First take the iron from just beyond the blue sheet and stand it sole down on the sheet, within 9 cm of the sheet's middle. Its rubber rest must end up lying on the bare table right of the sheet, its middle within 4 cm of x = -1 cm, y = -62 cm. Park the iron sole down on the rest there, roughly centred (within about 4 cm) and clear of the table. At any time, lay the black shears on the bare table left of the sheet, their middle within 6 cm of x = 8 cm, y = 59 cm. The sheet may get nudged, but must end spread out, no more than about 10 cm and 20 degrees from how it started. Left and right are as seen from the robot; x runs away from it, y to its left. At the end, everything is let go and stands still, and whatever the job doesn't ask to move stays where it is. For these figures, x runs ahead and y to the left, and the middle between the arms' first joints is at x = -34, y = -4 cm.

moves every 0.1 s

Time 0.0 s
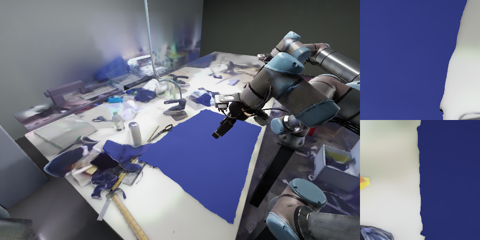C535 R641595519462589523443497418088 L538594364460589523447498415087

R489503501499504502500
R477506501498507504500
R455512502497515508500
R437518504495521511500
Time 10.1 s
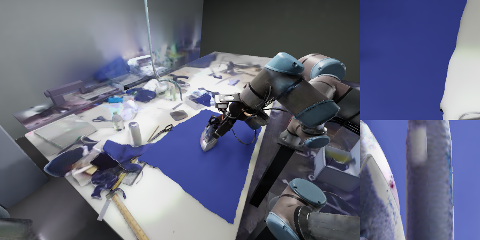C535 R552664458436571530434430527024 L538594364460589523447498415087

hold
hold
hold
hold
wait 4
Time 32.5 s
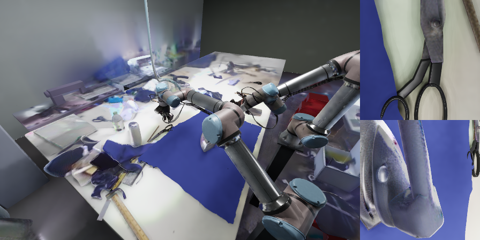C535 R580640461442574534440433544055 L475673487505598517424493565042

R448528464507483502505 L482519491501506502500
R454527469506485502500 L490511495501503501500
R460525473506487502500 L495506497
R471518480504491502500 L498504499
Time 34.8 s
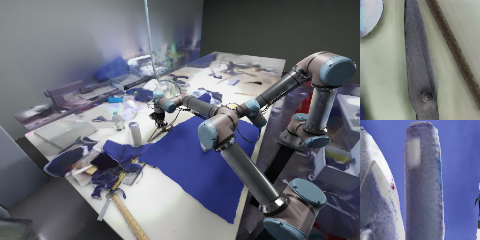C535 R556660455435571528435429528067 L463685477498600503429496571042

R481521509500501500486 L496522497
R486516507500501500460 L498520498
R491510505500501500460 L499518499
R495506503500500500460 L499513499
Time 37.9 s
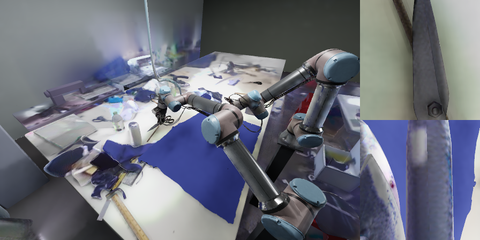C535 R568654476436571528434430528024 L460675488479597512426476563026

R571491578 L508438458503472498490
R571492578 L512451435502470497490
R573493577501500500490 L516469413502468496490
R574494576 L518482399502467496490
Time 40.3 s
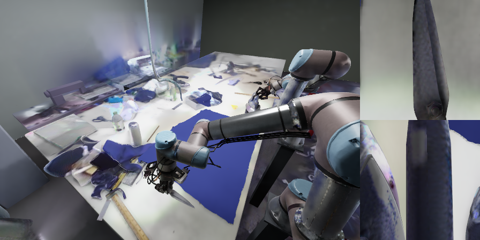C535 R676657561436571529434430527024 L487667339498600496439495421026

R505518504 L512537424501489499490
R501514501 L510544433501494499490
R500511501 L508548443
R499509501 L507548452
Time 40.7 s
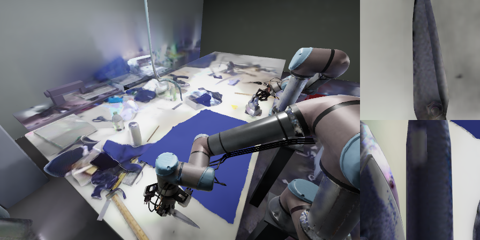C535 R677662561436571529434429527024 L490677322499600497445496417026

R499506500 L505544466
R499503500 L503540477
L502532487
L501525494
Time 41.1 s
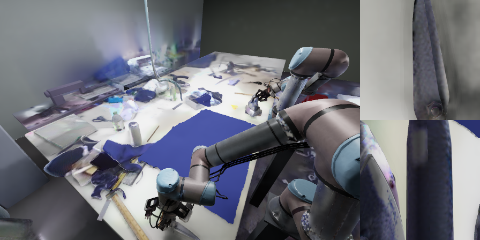C535 R676662561436571529434429527024 L491686315499600497445497417026

L501519497
L501514499
L500510500
L500506500
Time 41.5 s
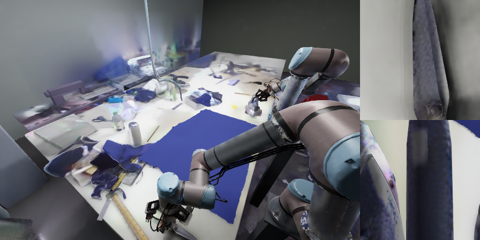C535 R676662561436571529434429527024 L491690315499600497445497417026

L500503500
hold
hold
hold
hold
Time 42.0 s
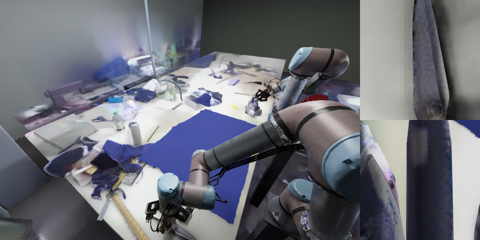C535 R676663561436571529434429527024 L491691315499600497445497417026

R500500499501500500540 L500499501500500500520
R500500499501500500540 L500498501500500500520
R501499499501500500540 L500498501500500500520
R502498499500500500540 L500497500500500500520
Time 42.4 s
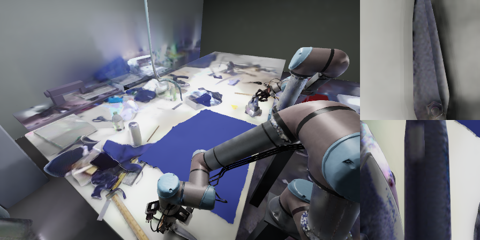C535 R677662561436570530434429526039 L491691315499600497445497417033

R507492495500500500534 L500489500500500500520
R513485492500500500520 L500480500500500500505
R520477490500500500506 L499469500
R525471487 L499460500
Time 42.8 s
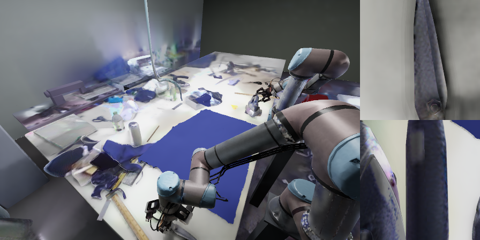C535 R679659560436570530435429526066 L491687315499600497445497417046

R531464484 L499448501
R536459481 L499439500
R540454479 L499432500
R543451477 L499429500
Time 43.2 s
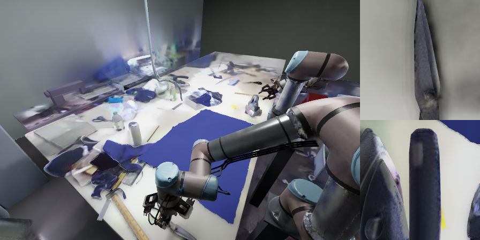C535 R688650556436570530435429526067 L491674315499600497445497417045

R538456479 L500436500
R533462482 L500445500
R522473487 L500462500
R514483491 L500475500
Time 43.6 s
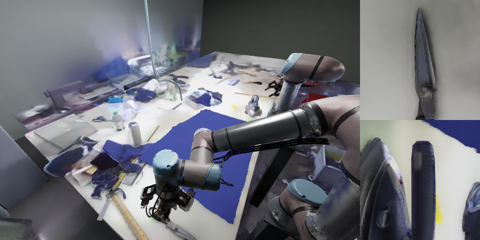C535 R696641552436570530435429526067 L491661315499600497445497417045

R507491495 L500486500
R503495497 L499492500
R501498498 L499495500
L499497500
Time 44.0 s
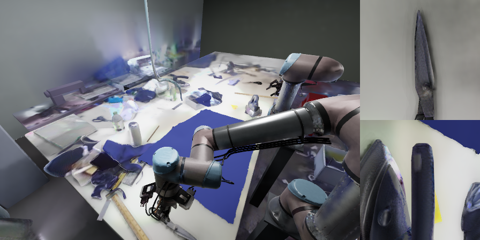C535 R698639552436570530435429526067 L491659315499600497445497417045

L499498500
hold
hold
hold
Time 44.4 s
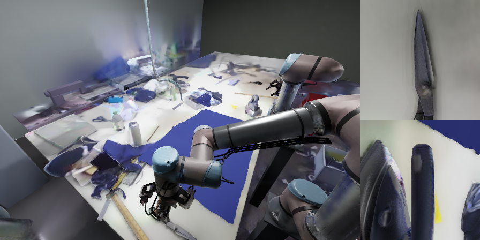C535 R698639551436570530435429526067 L491658315499600497445497417045

hold
hold
hold
hold
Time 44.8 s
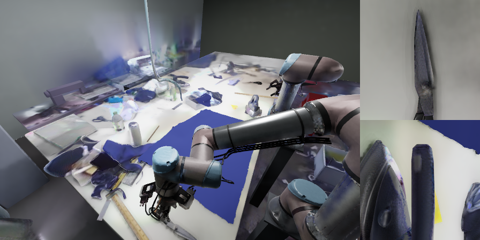C535 R698639551436571530435429526067 L491658315499600497445497417045

hold
hold
hold
hold
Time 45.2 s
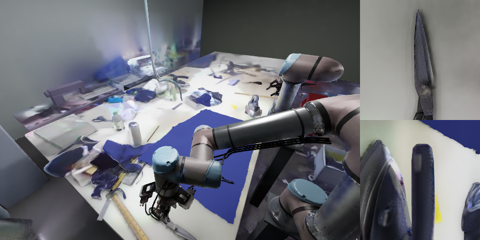C535 R698639551436571530434429526067 L491658315499600497445497417045

hold
hold
hold
hold
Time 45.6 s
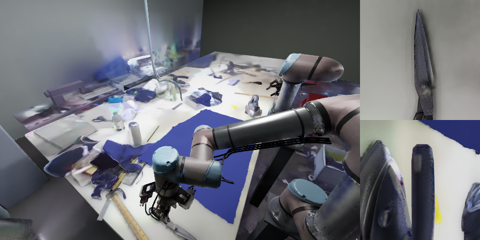C535 R698639551436571530435429526067 L491658315499600497445497417045

done
